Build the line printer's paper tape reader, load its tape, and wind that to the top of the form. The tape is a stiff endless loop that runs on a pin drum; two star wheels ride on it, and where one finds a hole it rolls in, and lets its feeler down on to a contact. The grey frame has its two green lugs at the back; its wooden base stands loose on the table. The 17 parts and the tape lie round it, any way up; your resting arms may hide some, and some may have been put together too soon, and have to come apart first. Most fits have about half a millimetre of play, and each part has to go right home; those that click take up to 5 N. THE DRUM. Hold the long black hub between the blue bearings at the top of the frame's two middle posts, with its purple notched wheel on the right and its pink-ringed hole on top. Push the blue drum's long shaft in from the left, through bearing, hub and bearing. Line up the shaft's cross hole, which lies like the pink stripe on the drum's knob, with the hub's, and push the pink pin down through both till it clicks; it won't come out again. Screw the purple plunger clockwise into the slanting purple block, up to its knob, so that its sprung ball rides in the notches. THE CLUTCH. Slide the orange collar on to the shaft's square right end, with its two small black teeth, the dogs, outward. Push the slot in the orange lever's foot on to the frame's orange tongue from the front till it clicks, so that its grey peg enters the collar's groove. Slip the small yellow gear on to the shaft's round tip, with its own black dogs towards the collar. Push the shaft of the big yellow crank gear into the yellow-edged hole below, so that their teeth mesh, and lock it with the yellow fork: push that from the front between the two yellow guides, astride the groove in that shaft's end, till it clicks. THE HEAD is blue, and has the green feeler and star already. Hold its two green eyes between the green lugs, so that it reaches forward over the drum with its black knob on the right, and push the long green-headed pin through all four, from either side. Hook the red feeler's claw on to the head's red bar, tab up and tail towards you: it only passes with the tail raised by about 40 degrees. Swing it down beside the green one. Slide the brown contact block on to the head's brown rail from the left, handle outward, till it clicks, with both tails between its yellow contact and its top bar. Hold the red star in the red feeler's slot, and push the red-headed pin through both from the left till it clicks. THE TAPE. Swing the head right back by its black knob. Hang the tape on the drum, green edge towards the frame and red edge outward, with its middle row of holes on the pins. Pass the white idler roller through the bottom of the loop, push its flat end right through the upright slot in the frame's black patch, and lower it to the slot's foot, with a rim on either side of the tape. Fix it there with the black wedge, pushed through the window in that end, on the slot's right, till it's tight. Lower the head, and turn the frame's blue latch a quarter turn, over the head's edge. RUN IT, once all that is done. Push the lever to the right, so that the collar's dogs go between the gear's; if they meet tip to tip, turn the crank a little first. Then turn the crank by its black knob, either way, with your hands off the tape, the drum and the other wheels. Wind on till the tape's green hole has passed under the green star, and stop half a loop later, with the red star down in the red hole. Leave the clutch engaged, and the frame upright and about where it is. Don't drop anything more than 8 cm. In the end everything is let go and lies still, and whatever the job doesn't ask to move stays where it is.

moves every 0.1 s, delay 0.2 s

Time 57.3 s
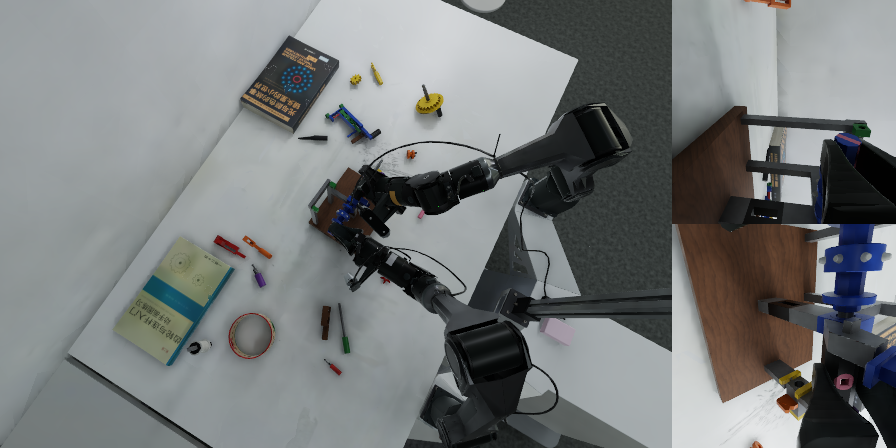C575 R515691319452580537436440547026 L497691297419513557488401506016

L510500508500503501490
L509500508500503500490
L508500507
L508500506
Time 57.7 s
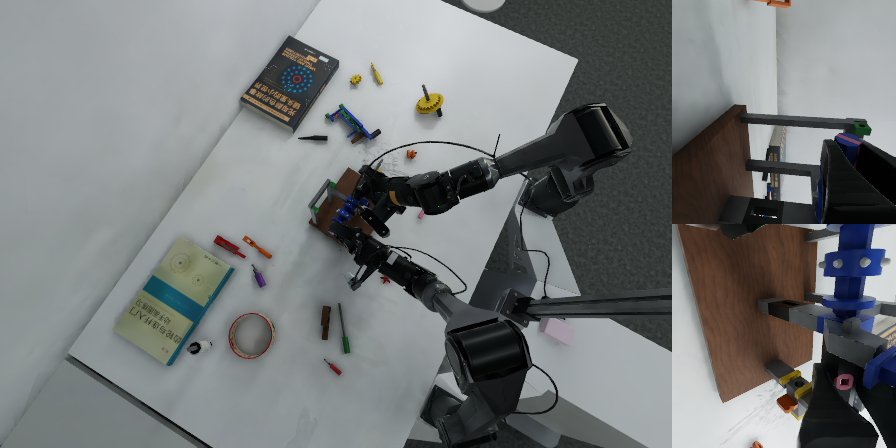C575 R515691319452580537436440547026 L498691298419513557489401506016

L507500505
L506500505
L506500505
L507500505
R500500500500500500514 L507500505
R500500500500500500508 L506500505
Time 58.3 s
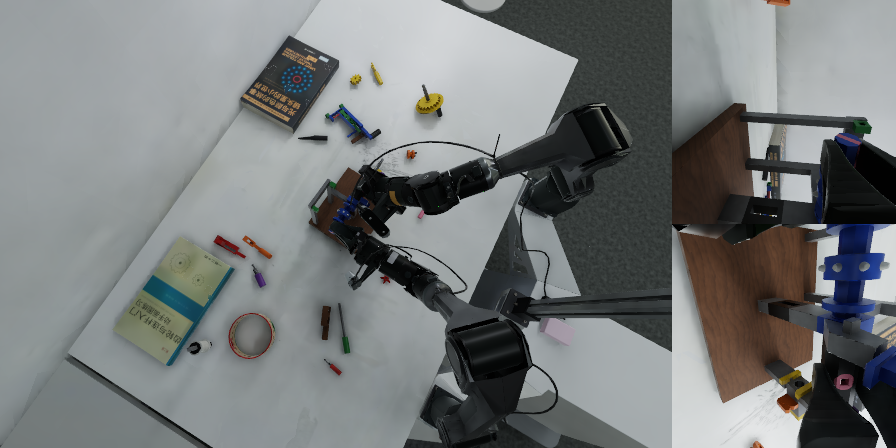C575 R515691319452580537436440548027 L498691298419513557489401506016

L506500505
L506500505
L506500505
L506500505
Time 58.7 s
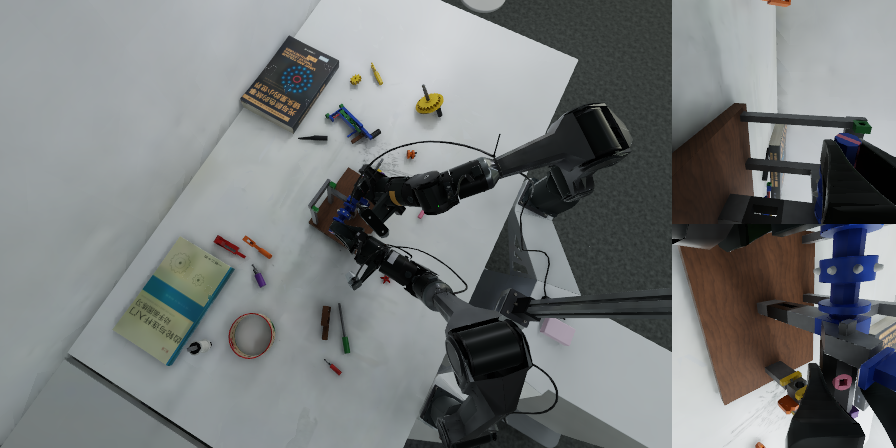C575 R515691319452580536437440549033 L498691298419513557488401506016

L506500505
R503497499 L506500505
R505494497 L506500505
R509488495 L506500505
R512483493 L506500505
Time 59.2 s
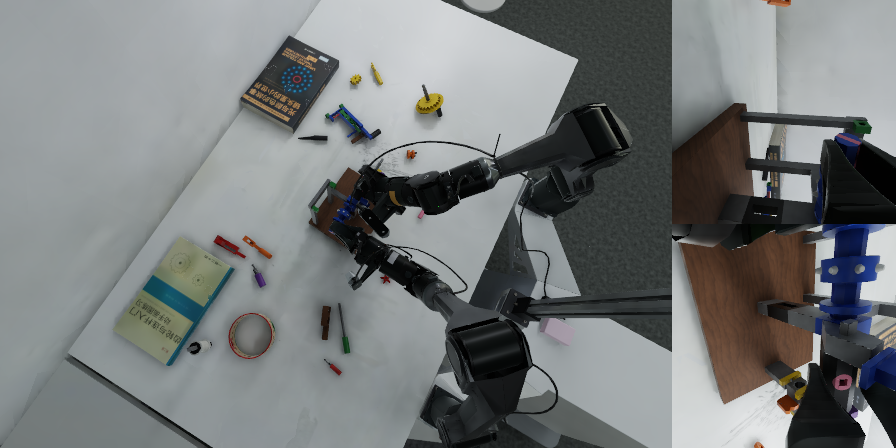C575 R515691319452580536436440548033 L498691298419513557488401506016

R514480492 L506500505
R514480492 L506500505
R512484493 L506500505
R510486495 L506500505
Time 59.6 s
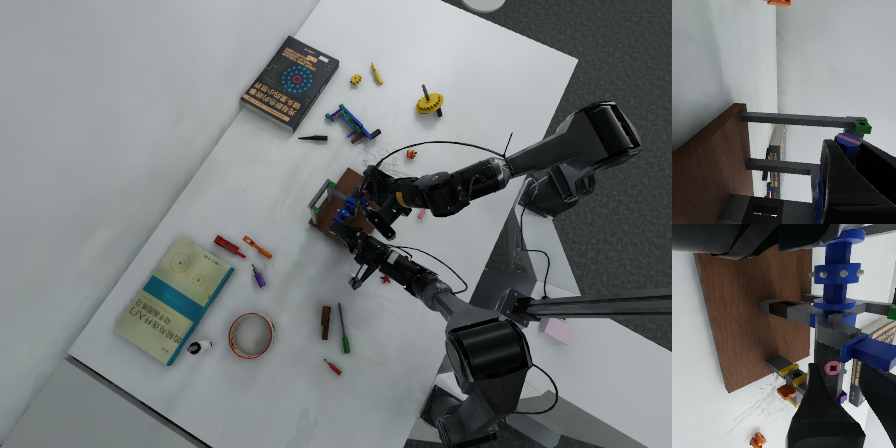C575 R518686316451579536436439548033 L498691298419513557488401506016

R509488497 L506500505
R509489499499501499500 L506500505
R510491502498502499500 L502499502500501500490
R511494505497502498500 L499499499
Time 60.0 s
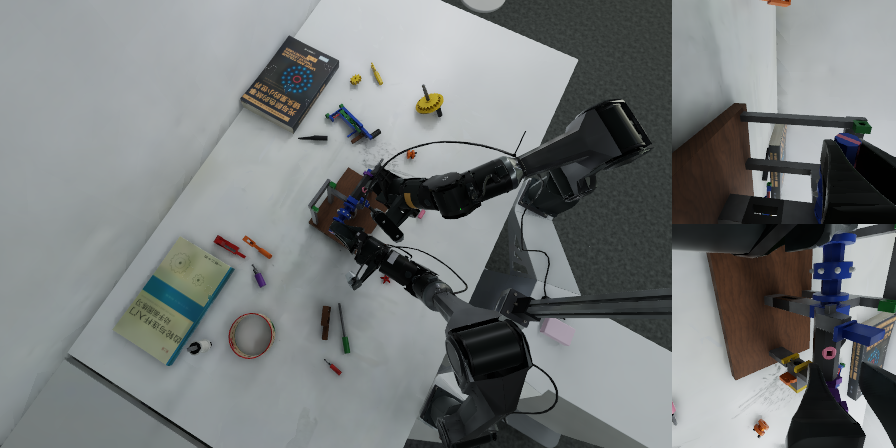C575 R521682315452580536436440548033 L498691298419513557488401506016

R511496507496503498500 L499499499500501500514
R511499509496503497500 L499499500500500500508
R513502512496504497500 L503499497499501500505
R515503514495505496500 L503500492498499499500
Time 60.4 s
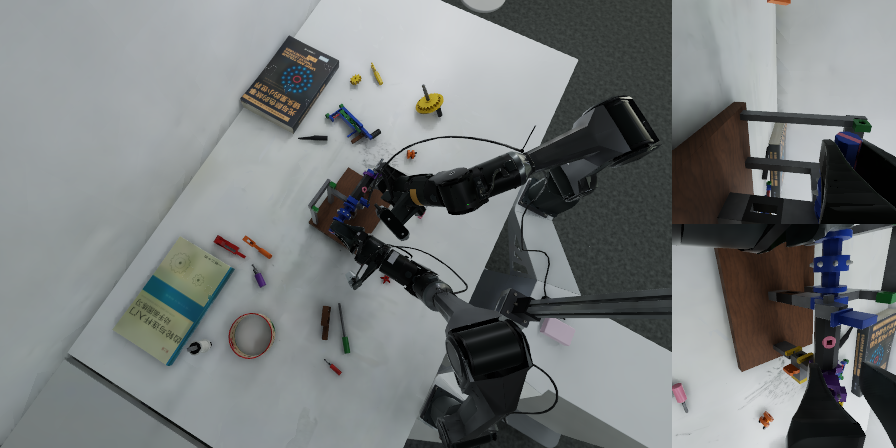C575 R524681316455582534436443552033 L499691299420513558488401505025

R515503514495505496500 L509500488497500499500
R514503513495505496500 L513500484497499498500
R513503512495504497500 L515500481497499498500
R513503511496504497500 L513500479497498497500
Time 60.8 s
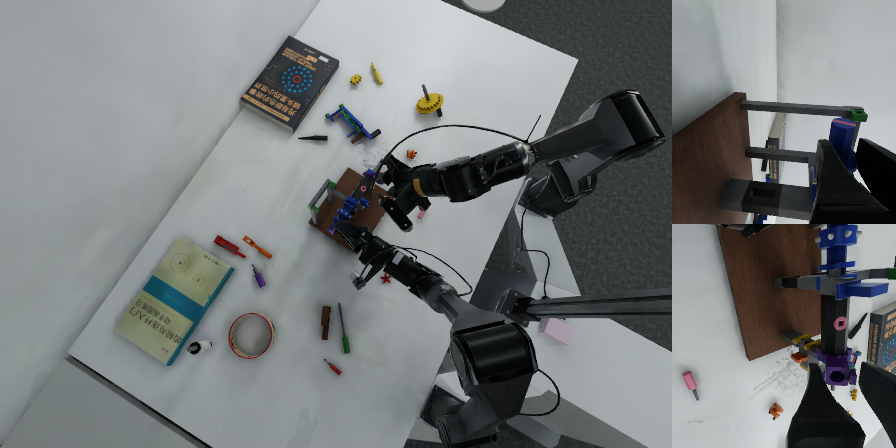C575 R528682319459585532436448557033 L503690298421514560487401506024

R512503510496503497500 L502507475494495497500
R511502509496503497500 L493513473492492496500
R515504512494505497500 L492523472487492489500
R519505514492506496500 L494529470483493483500
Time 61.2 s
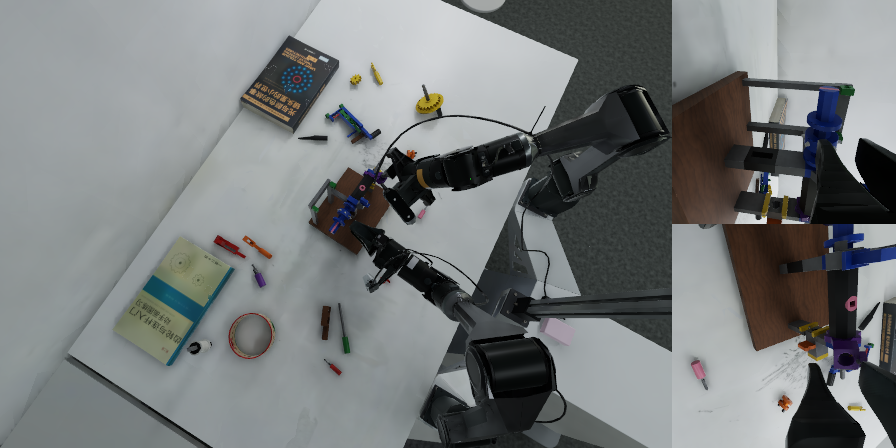C575 R531683322463588529437453562033 L509689295423517561485402509024

R527507519488509495500 L506535472480498474500
R533508521484511494500 L517539474479502468500
R542509521477515495500 L529539483483507463505
R548509520472518495500 L537538492487510460505
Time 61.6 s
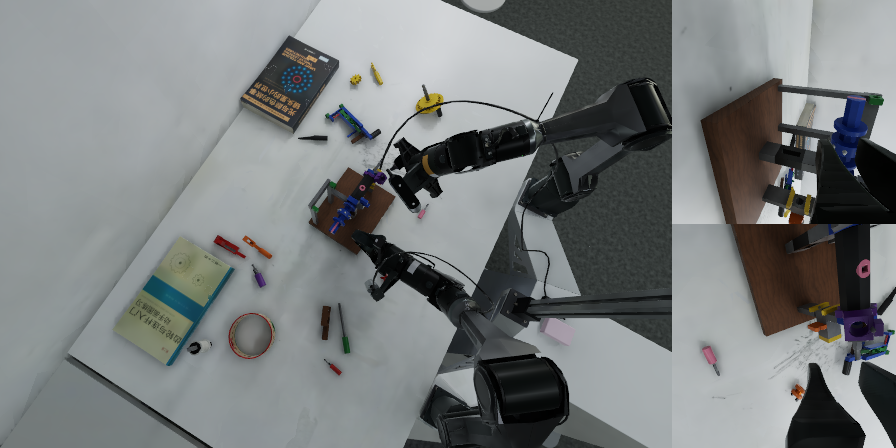C575 R538684328470593523441463572033 L514695292430542558465409523024

R549505516467521500500 L537530502493511460506
R546501511465523504500 L537522509497511462500
R539495506465525509500 L538513514499512458500
R531490504467526513500 L540507517500513454500
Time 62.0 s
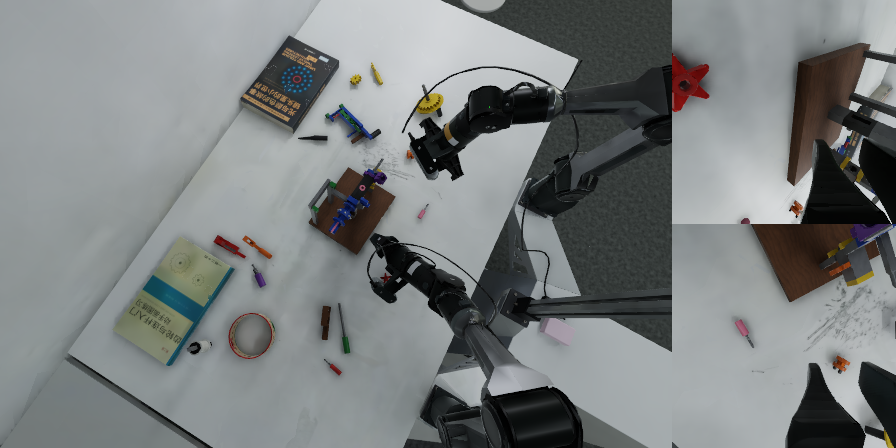C575 R555686334476597496460493591033 L528705293463571560436434539031

R522485505470527518500 L539500514500513452505
R516481507473528521500 L537498508497512453505
R510478511477529524500 L534499505496512458500
R507475516480530526500 L531499505496511462500
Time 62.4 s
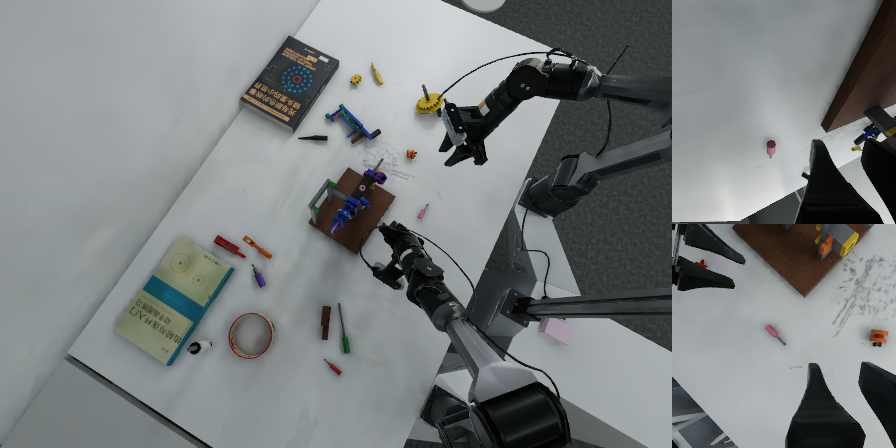C575 R565683336456586474488523597033 L541704300509577563419468550035

R505476519484528525500 L524509509497507473500
R504477522488527524500 L519517513498502483500
R504481521492522520500 L510519512499498490500
R504484520495519517500 L507517510500497494500
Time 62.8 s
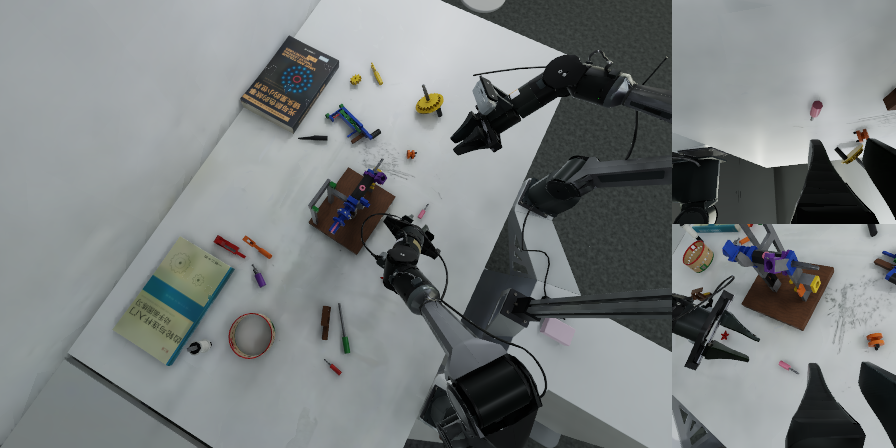C575 R567674343425563480512543590033 L552707305540572557420496560035

R503489514498512510500 L500510506500497496500
R501494507499507505500 L494505503500496497500
R501498503500503502500 L492502501500496498500
R501500502 L491502499500496498500
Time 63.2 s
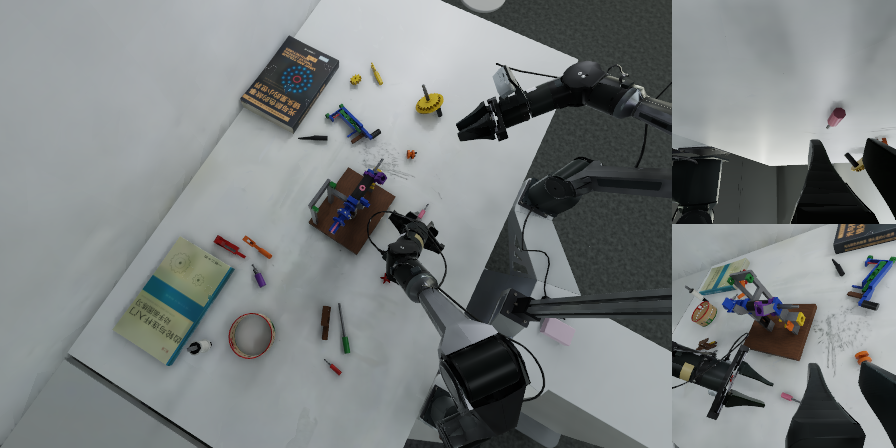C575 R568671346417554488518547586033 L555710307542571557421498561035

R501500502 L491502499500496497500
L491502499500496497500
L493502498500497498500
L495502498
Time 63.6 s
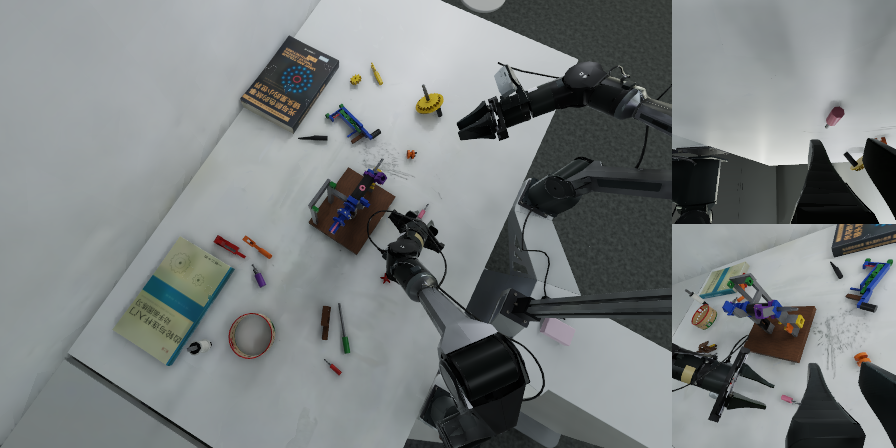C575 R568671347416553489519547586033 L555710307541571557420498560035

L498502497
L500502497
L501501498
hold
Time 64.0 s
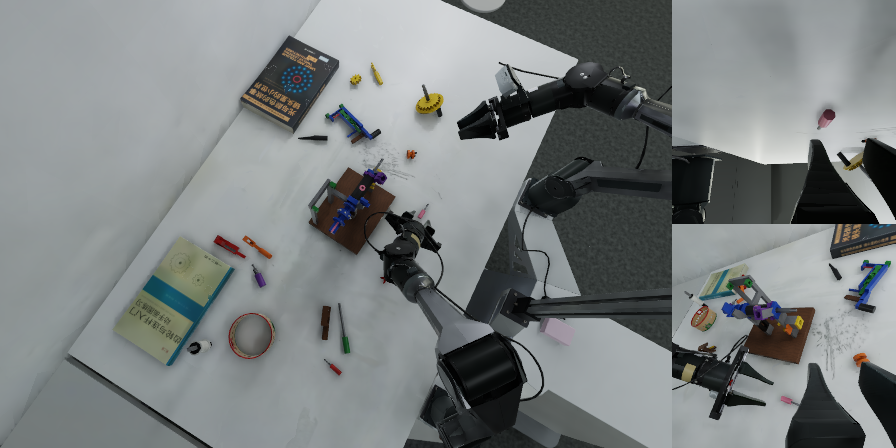C575 R568671347416553490519547586033 L553710307541570558419498558035

hold
hold
hold
hold
L503506505499499499500
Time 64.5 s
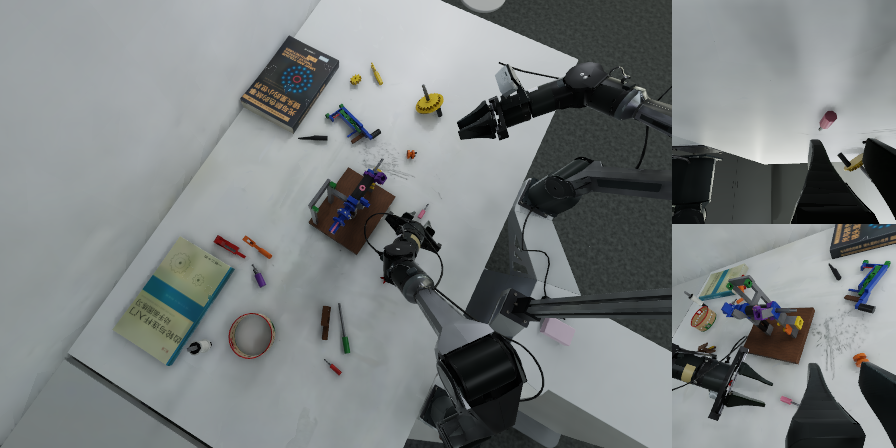C575 R568671347416553490519547586033 L553711307541570558419499559035

L504511509498499499500
L503510509
L504507511
L504506511
L503506511
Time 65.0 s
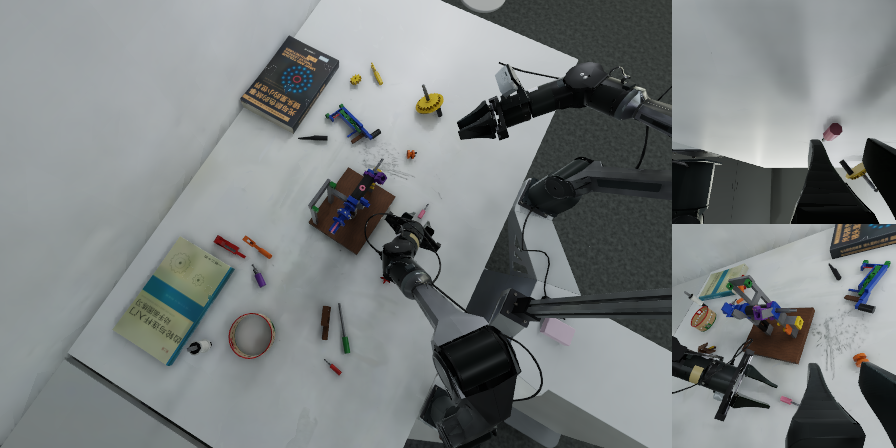C575 R568671347416553490519547586033 L555714308542571556419502559035

L503505511
L502504510
L502503510
L502504510
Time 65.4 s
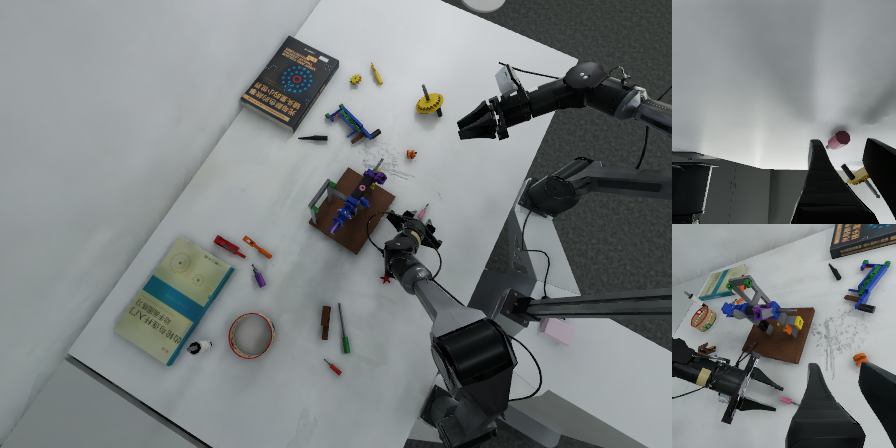C575 R568671347416553490519547586033 L556717310543571556419503558035

L501503509
L500502508
L499500506
L499500505501500501465
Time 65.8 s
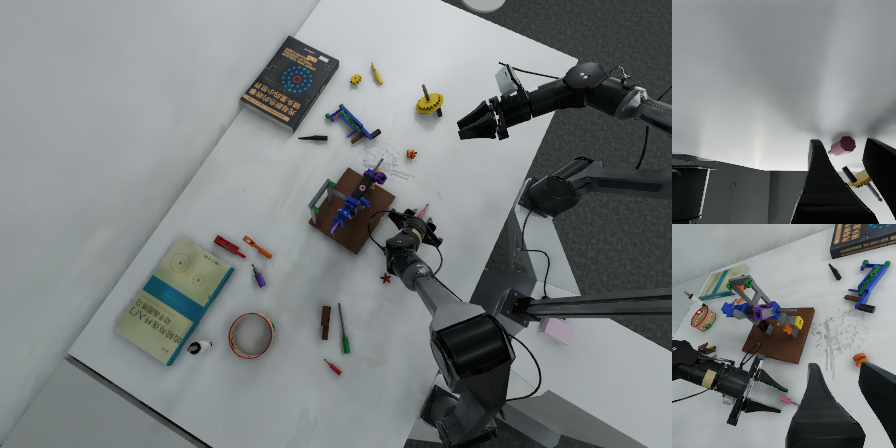C575 R568671347416553490519547586033 L557718311543571557419503558035

L499500504501500501465
L499500503501500501479
L500500502500500501492
L500500502500500501492
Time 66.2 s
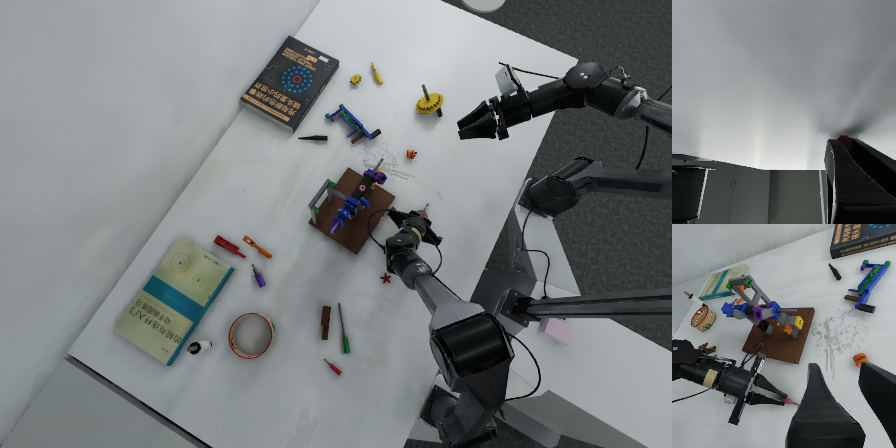C575 R568671347416553490519547586033 L557718312542570557419502558010

L499500501500499501492
hold
hold
hold
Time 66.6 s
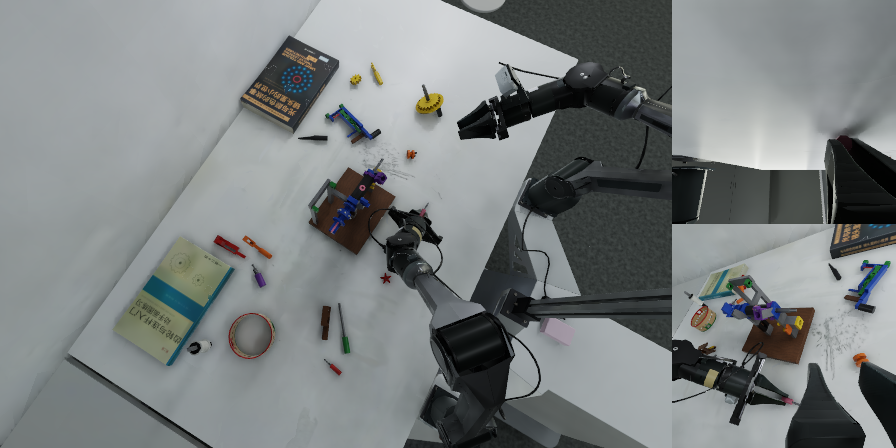C575 R568671347416553490519547586033 L557718313542571557418501558010

hold
L498492499
L497483498
L496476498502501505492
L497471499505504510492
L495477501508508521492
L494486501510511528492
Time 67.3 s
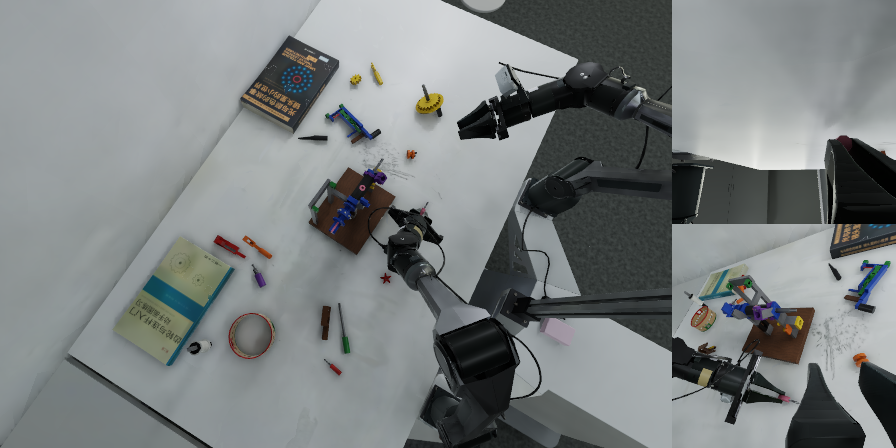C575 R568671347416553490519547586033 L555711313537572559419494558010

L491493499510514536492
L488496498510516540492
L487494497509517543492
L485493496508518544492
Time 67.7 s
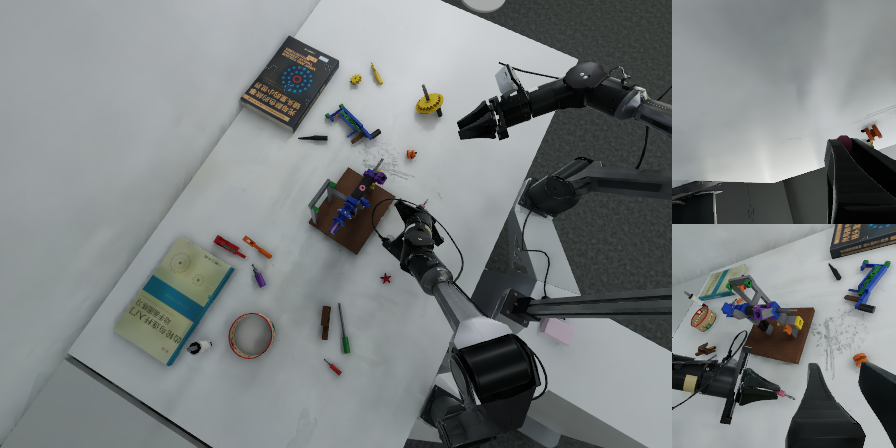C575 R568671347416553490519547586033 L553710313521576562433465566010

L484490495506517544492
L483488493504517544492
L482485492502516543492
L481483492501516543492
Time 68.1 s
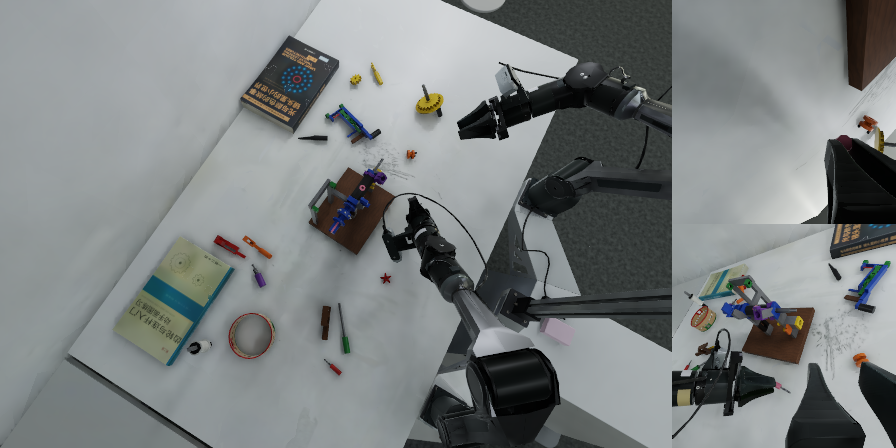C575 R568671347416553490519547586033 L548708311494576565477435573010

L479480492499517545492
L479478492497516545492
L478474493496515546492
L478472493495514545492
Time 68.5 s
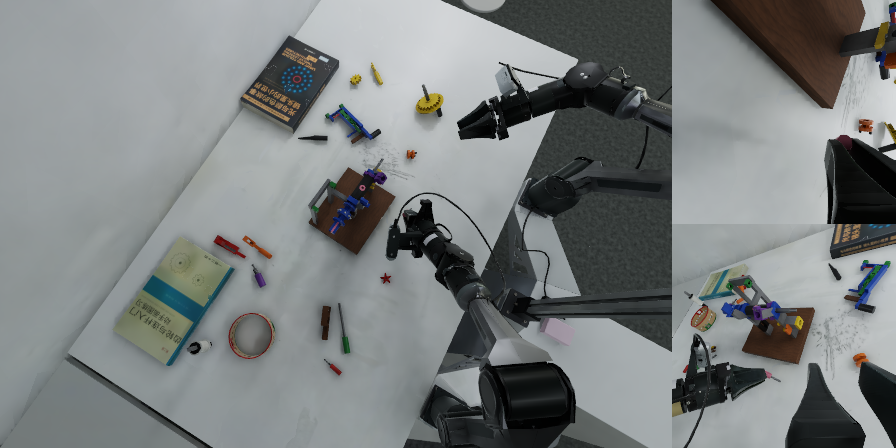C575 R568671347416553490519547586033 L542703308472568567523436574010

L477468495495513545492
L478465498494513545492
L479460502494513546492
L481457505494512546492
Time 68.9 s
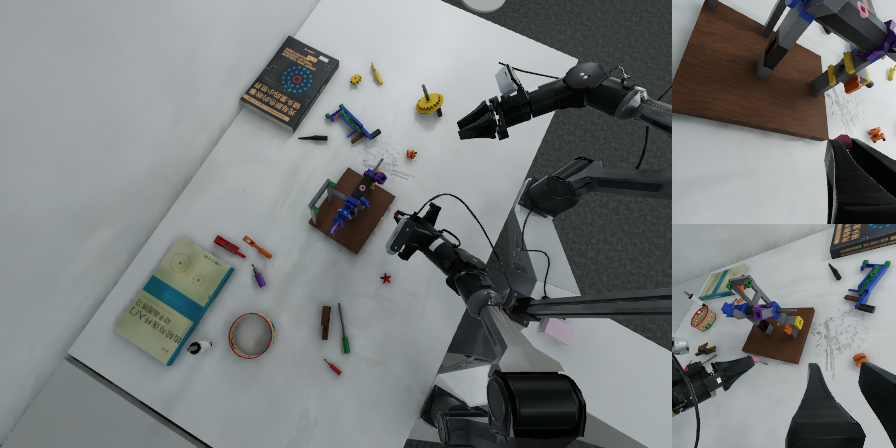C575 R568671347416553490519547586033 L535695307452554569559461571010

L483455507495511546492
L485454508495510545492
L487459509496508541492
L488466510496506537492
